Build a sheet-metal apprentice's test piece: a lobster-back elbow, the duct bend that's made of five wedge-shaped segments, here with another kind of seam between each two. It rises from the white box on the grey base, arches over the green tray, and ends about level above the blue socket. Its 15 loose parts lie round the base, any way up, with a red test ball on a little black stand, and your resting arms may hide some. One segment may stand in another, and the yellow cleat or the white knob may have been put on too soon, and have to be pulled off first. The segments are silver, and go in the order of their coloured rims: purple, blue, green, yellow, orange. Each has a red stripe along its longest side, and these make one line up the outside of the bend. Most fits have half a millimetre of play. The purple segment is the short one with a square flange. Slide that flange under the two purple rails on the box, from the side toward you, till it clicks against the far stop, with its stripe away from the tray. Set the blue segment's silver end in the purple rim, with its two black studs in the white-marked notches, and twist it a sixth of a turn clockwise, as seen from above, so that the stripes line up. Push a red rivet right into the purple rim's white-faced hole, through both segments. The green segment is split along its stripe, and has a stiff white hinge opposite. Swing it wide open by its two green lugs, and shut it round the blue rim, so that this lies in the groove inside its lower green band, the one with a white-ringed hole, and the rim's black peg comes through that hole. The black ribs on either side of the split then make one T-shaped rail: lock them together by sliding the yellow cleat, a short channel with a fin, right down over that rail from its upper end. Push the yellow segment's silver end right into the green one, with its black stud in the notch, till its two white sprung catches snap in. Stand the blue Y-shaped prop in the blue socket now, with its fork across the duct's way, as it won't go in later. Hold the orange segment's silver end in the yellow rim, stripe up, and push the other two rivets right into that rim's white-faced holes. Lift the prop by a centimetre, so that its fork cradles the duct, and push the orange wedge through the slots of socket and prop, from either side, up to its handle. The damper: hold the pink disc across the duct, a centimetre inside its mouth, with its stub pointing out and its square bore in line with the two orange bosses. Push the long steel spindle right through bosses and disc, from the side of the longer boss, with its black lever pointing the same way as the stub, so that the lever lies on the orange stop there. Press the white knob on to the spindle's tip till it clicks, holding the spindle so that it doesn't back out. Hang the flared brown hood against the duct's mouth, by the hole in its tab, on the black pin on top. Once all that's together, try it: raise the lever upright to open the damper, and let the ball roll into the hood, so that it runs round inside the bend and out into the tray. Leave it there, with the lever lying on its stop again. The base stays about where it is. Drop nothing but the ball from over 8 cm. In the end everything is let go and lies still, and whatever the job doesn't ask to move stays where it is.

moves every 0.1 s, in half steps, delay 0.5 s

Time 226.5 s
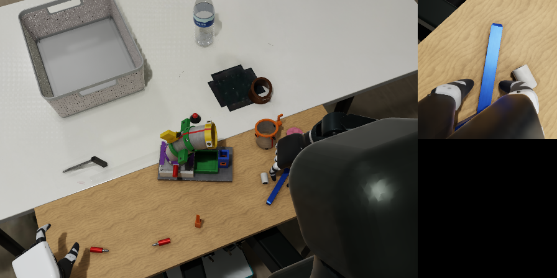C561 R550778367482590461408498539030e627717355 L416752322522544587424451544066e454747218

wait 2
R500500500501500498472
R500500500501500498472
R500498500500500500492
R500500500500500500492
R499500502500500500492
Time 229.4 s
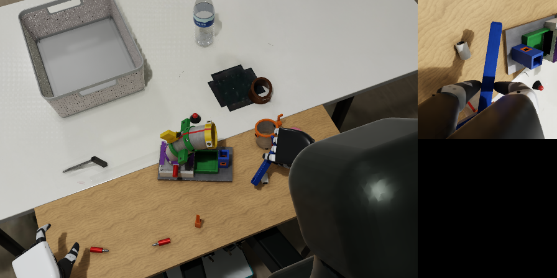C561 R539756373455586523414451515013e636717349 L416752322522544587424451544067e454747218

R480488501531480508492
R480488502531480508492
R481488505529478508492
R481488505530478506492
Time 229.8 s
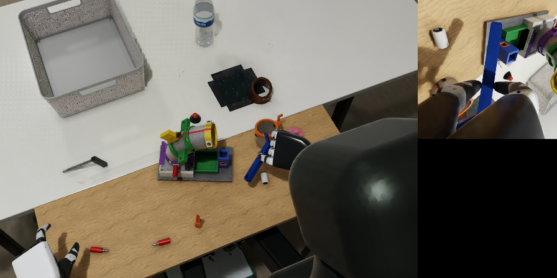C561 R534750374442571539420441489013e636722345 L416752322522544587424451544067e454747218

R480486507531478504492
R478482506531476504492
R477478510531474504492
R476478512532474502492
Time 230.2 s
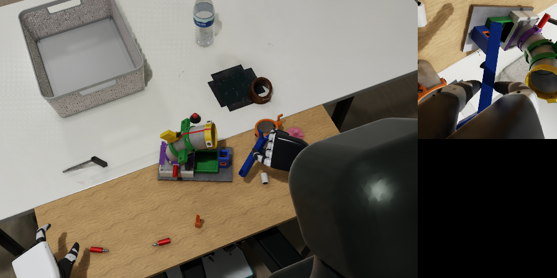C561 R530747375432559544427440467013e636723345 L416752322522544587424451544067e454747218

R476476512532474500492
R476472512532474500492
R476470512530474500492
R475470514530472500492
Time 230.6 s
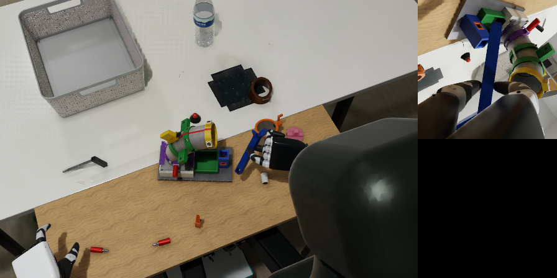C561 R526744375422546543437449441013e635722346 L416752322522544587424451544067e454747218

R473470513531472498492
R473470513530472495492
R472468510531472493492
R471466512531472493492e459474531
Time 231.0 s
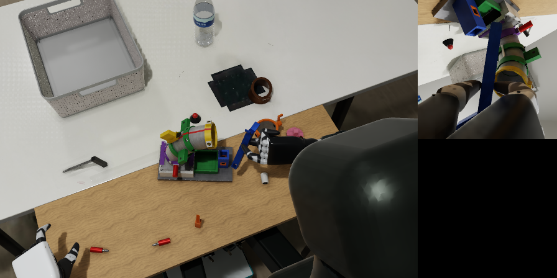C561 R522741377415539537450465421013e631719351 L416752322522544587424451544067e454747218

R471464512529470492492e455472531
R471466512528472490492
R471470512527472487492
R472472510527472487492
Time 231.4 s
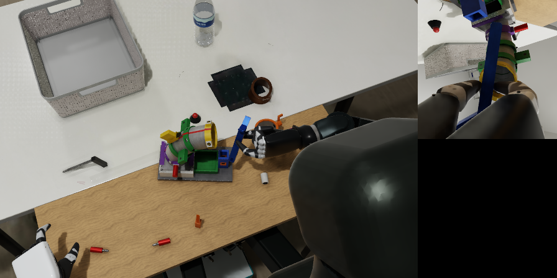C561 R519738378411536528464481409013e627715356 L416752322522544587424451544067e454747218

R477486508519480491492
R481494505512488496492
R485506500508492497492
R490508498505494498492
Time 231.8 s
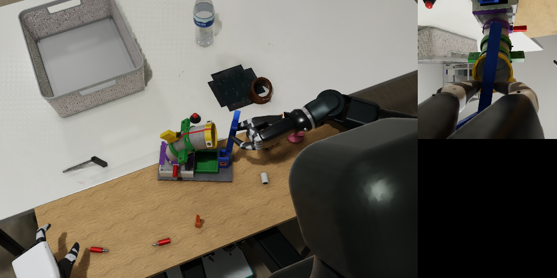C561 R514733380409539515485504401013e618709362 L416752322522544587424451544067e454747218

R493502497
R496498498e496490505
Re497490503
R499496502
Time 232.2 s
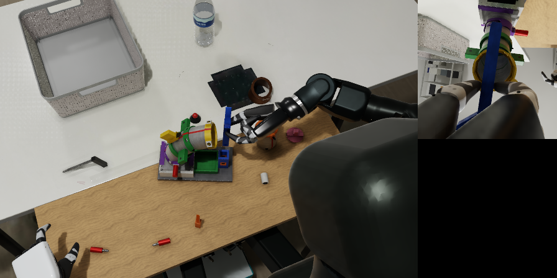C561 R511733381410543511495515401013e612705365 L416752322522544587424451544067e454747218

R499492502
hold
hold
hold
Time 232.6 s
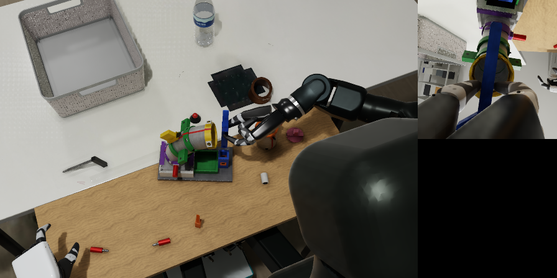C561 R511734380411544509498516401013e611704366 L416752322522544587424451544067e454747218

hold
hold
hold
hold
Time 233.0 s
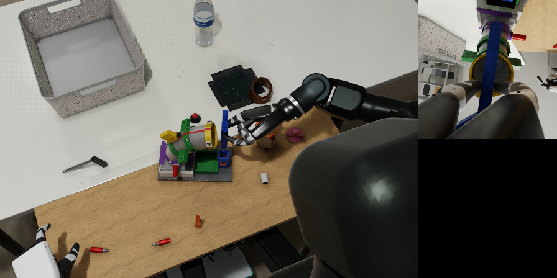C561 R510733380410543509498516401013e611704366 L416752322522544587424451544067e454747218

R500514500
R501526498
R503526499
R503530497
R502528496503500499492
R502528496
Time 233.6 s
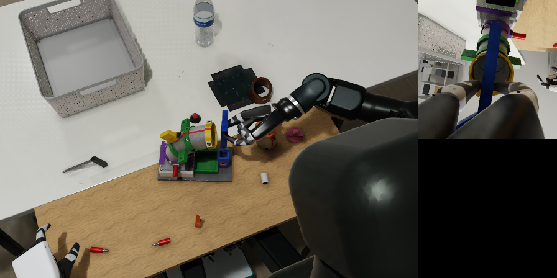C561 R510733380410543509498516401013e611704366 L416752322522544587424451544067e454747218

R501520498
R501518498
R501518498
R501522498
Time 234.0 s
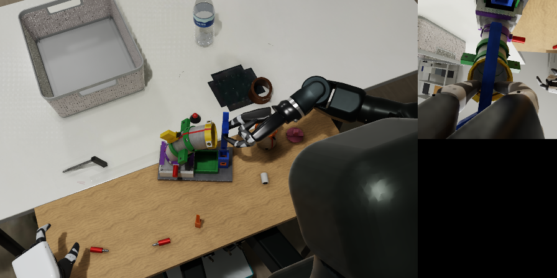C561 R511736380410542509498517402013e611705365 L416752322522544587424451544067e454747218

R503524499
R503518499
R501512498
R500508500
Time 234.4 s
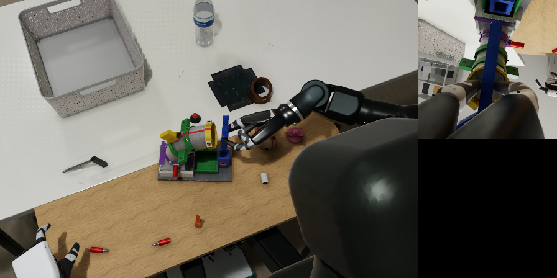C561 R511739380410542509498518402013e611707365 L416752322522544587424451544067e454747218

R500506500
R502506501
R502506501
R500506500
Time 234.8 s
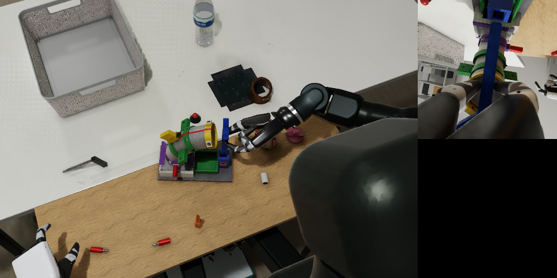C561 R511741380410542509498517402013e611708365 L416752322522544587424451544067e454747218

hold
hold
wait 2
R500502500
R501506498
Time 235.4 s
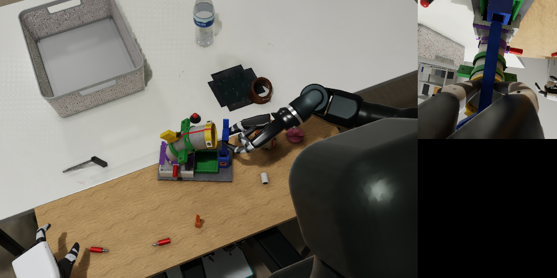C561 R511742380410543510498517402013e610709365 L416752322522544587424451544067e454747218

R501506498
R501508498
R500508500
R500508500502498501492
R501508498
R499508497
R500508496
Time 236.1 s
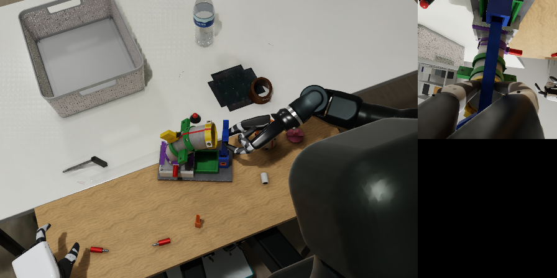C561 R511743379410543510498518402013e610709364 L416752322522544587424451544067e454747218

R500508496
R502506496
hold
hold
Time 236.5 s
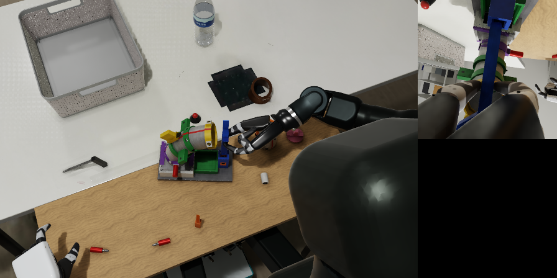C561 R511744380410542510498519402013e610710364 L416752322522544587424451544067e454747218

hold
R500506500
R500512500
R500516500
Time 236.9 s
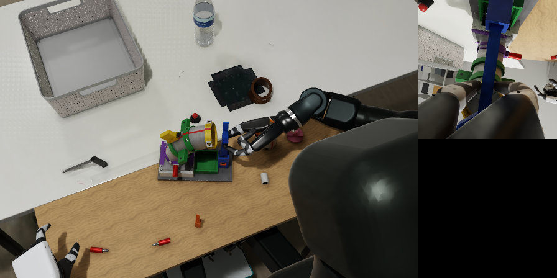C561 R511745379410542510498519402013e610711364 L416752322522544587424451544067e454747218

R501522498
R501518498
R500514500
R500516500
R502520501
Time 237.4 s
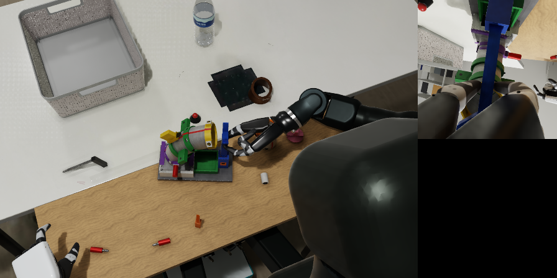C561 R511746379409541509499519402013e610711364 L416752322522544587424451544067e454747218

R500500500500500500492
R500500500
hold
R501504503
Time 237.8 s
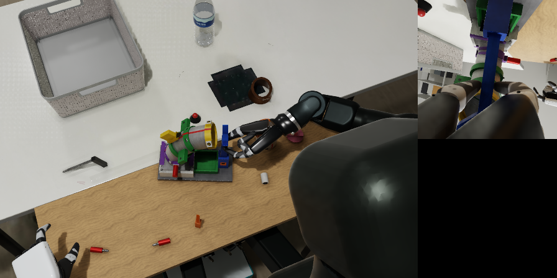C561 R511748379409541509498519402013e609712363 L416752322522544587424451544067e454747218

R501508503
R502514501
R501516498
R500500500500500500492
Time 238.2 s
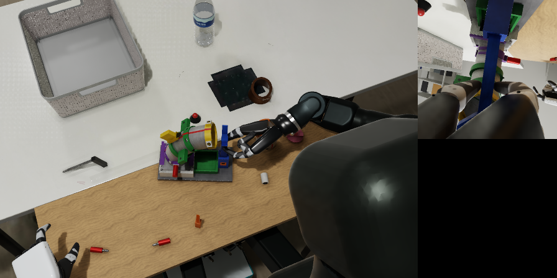C561 R511748379409540509499519402013e609713363 L416752322522544587424451544067e454747218

R500500500
hold
hold
R500508500
R500514500
R500518500
R500500500500500500492
R500500500
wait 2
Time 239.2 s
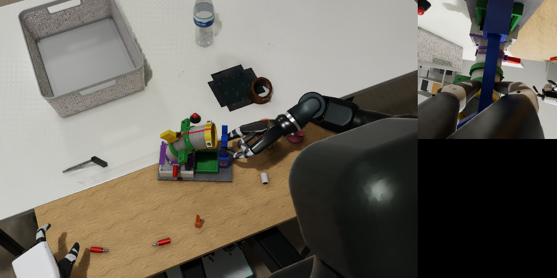C561 R510748379408539509499519402013e609713363 L416752322522544587424451544067e454747218

R504498502499502497492
R504492502499506497492
R505494504
R503494499
R503496499
R503496499
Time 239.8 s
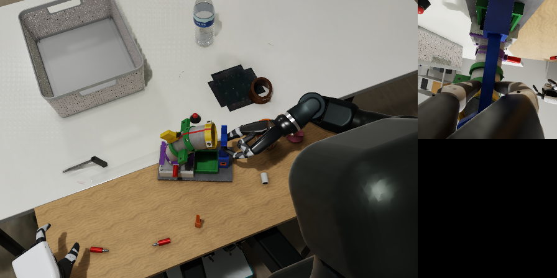C561 R510748379408539509498519402013e609714363 L416752322522544587424451544067e454747218

R503496499
R503496499
hold
hold
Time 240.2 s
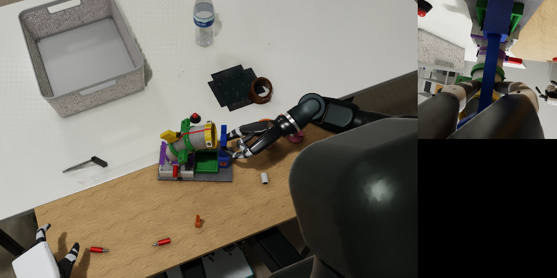C561 R510748379409540511496518402013e609713363 L416752322522544587424451544067e454747218

hold
hold
R497500503498498499492
R494500504496496498492
R496504500
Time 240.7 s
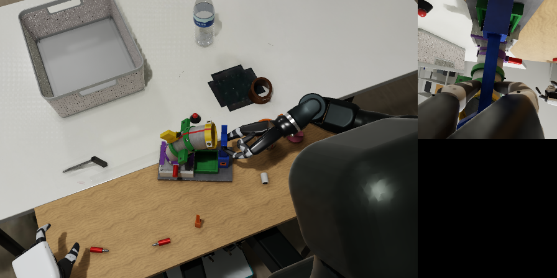C561 R510748379409540511496519402013e610713363 L416752322522544587424451544067e454747218

R496512498
R498518499
R497514501
R497516501
R500522500
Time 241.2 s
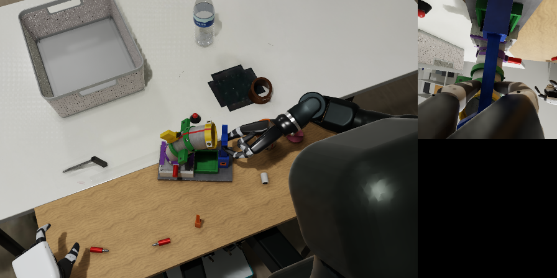C561 R511748380409541509498517402013e609713363 L416752322522544587424451544067e454747218

R500500500500500500492
R500500500
hold
R498504499
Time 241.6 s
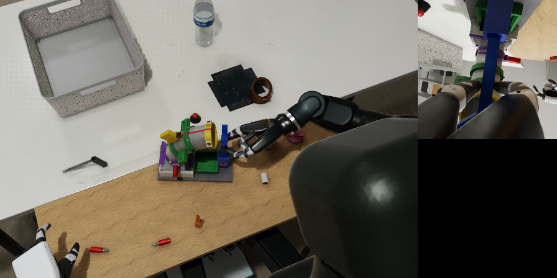C561 R511748380409540508499518402013e608713363 L416752322522544587424451544067e454747218

R498504499
R498508499
R498510499
R500512500
R500512500
R500514500
R500516500
R500516500
R500514500
R500512500
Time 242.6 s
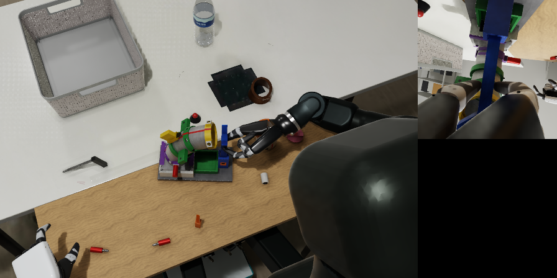C561 R511749380408539508498517402013e608714363 L416752322522544587424451544067e454747218

R500512500
R500514500
R500500500
R500500500
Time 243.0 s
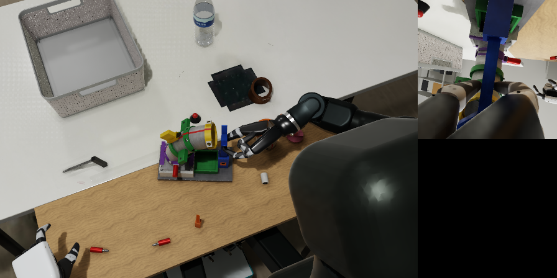C561 R510749380408539508498517402013e608715363 L416752322522544587424451544067e454747218

hold
hold
hold
hold
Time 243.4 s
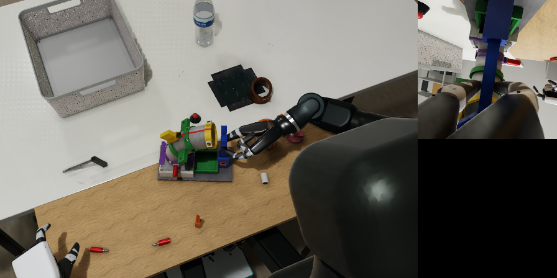C561 R510750380408539508498518402013e608715363 L416752322522544587424451544067e454747218

hold
hold
R500508500
R500514500
R501514498
R500518500
R500500500
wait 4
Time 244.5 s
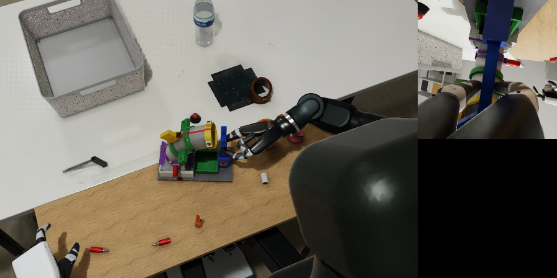C561 R510750380408539508499518402013e608715363 L416752322522544587424451544067e454747218

R502502501
R504500500
R504506500
R503514499
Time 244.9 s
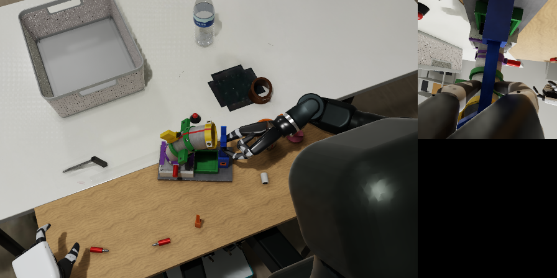C561 R510750380408539508499518402013e607716363 L416752322522544587424451544067e454747218

R501514498e497520492
R503518499e497522490
R502524501
R504524500
R504526500
R503530499
R503528499
R500500500500500500492
R500500500
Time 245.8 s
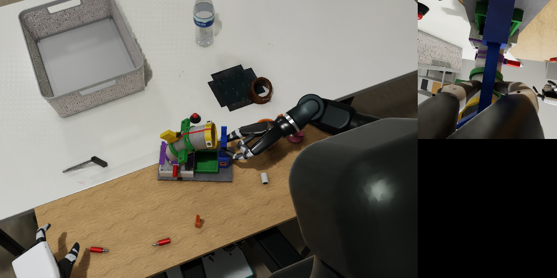C561 R510751380408538508499518402013e607717362 L416752322522544587424451544067e454747218

hold
hold
R504502500
R506502500
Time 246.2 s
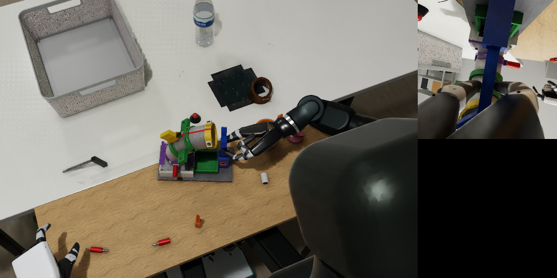C561 R510752380408537508499518402013e607718362 L416752322522544587424451544068e454747218

R505508498
R503514497
R502514496
R503518497
R505522498
R505526498
R505530498
R505528498
R505528498
R505528498
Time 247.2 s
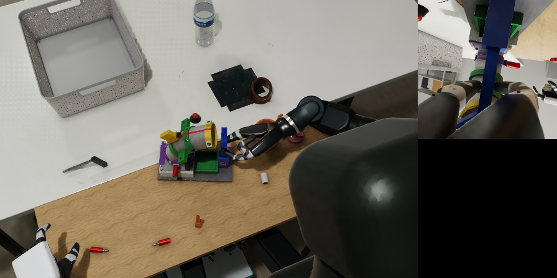C561 R510752380407536508498518402013e607719361 L416752322522544587424451544068e454747218

R503524497
R504518500
R503512499
R503512499
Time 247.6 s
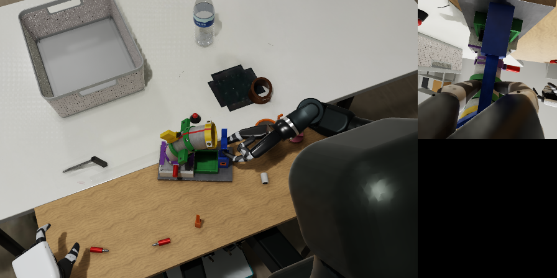C561 R511755380407537509498518402013e606720361 L416752322522544587424451544068e454747218

R504512500
R504512500
R504512500
R504512500
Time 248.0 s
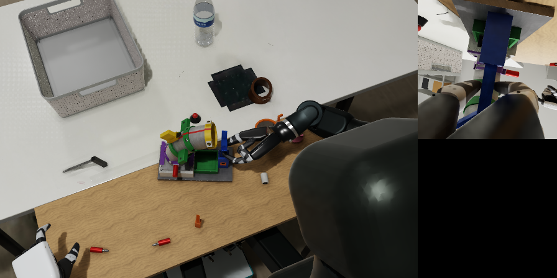C561 R511757380407537509498518402013e606721360 L416752322522544587424451544068e454747218

R504512500
R504512500499500497520
R504512500499500497520
R504512500498500499514
R499500497499500502505
R497496497
R498494499
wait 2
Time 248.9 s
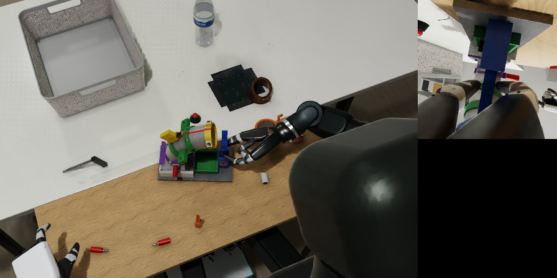C561 R511759380408538509498518402018e606721360 L416752322522544587424451544068e454747218

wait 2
L495504524488510502460
L489508547476522501460
L492500555472530506478
L497490549473530508500
L499490534472530510500
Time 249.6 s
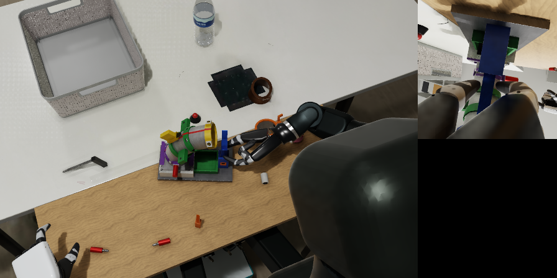C561 R512760380408539509498518402018e606722360 L416752322522544587424451544068e453747219

L496488524472528510500
L489480515473528513500
L488478508472526515500
L493476497472524516500
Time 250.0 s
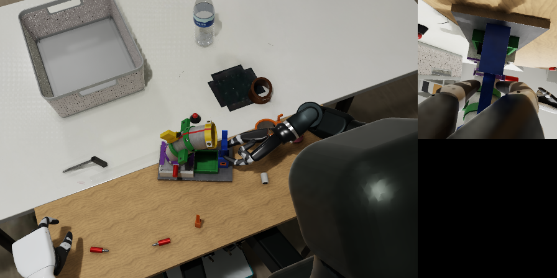C561 R511759380408539509498518402018e606722360 L415755329533557575432460561030e444742224

L501476492472526516500
L529486486473524519500
L554492483474522522500
L543496490483516515500
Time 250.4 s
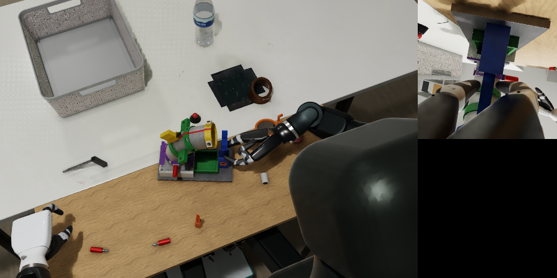C561 R511759380408539509498518402018e606722360 L415754332543574552450472582030e431731231

L548504494490510509500
L557512493490508509500
L579516491490512509500
L554510496493508506500
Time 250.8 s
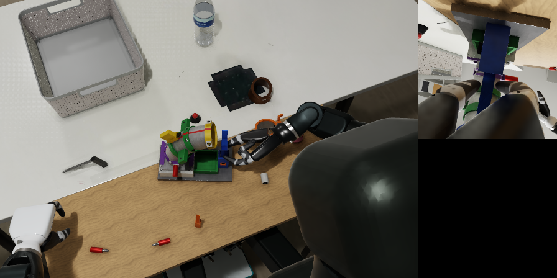C561 R511759380408539509498518402018e606722360 L420752329540587529466485593030e424722234

L553512498497504503500
L560516496496502505500e525542519
L581520497495506502500e531554526
L560512501498506499500
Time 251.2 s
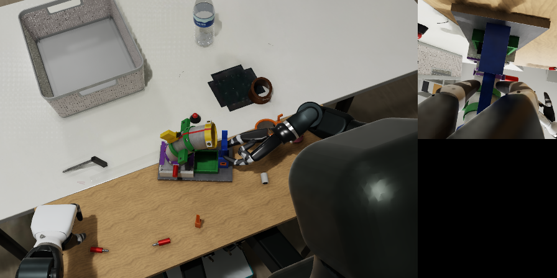C561 R511759380408539509498518402019e606722360 L429753328535591521471490595030e423722236

L556514499
L561518499
L580524496e550560521
L559516498e543552516
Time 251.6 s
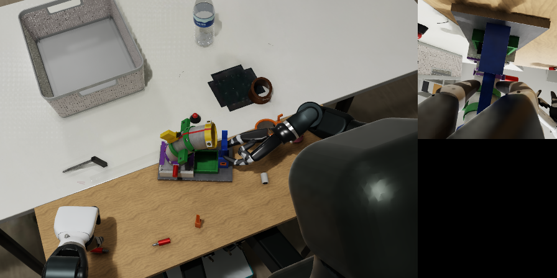C561 R511759380408539509498518402019e606722360 L441757326531594515474493596030e426727238

L561518499500502494500
L561522499
L573526495
L558520496e556548510
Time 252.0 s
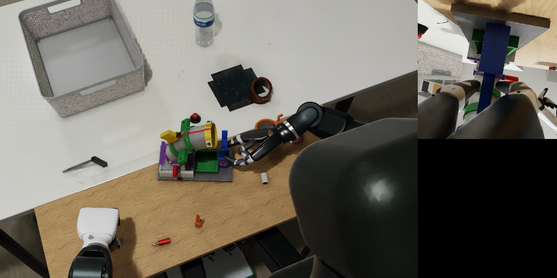C561 R511759380408539509498518402019e606722360 L449759326530594515475492597030e431734241

L545520497e558546506
L539522501
L538522498
L532518496
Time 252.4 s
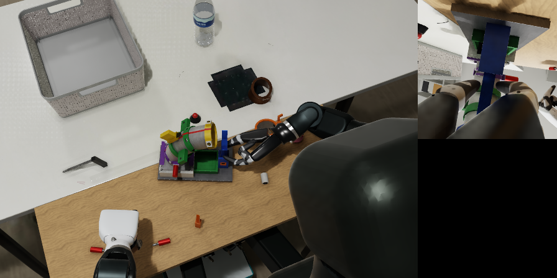C561 R511759380408539509498518402019e606722360 L460763327530594516475492597030e439743244

L526516495e539524499
L520514498e541524500
L518512499
L514510497
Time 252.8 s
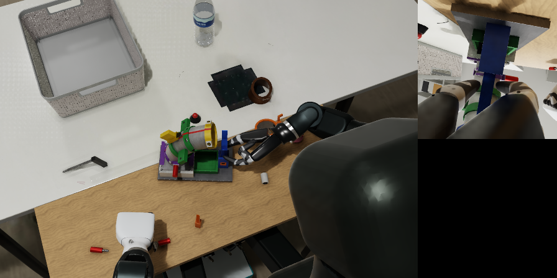C561 R511759380408539509498518402019e606722360 L469767327532594516475492597029e449750245

L514510497
L514512497
L512508498e520510499
L505506498e515508500
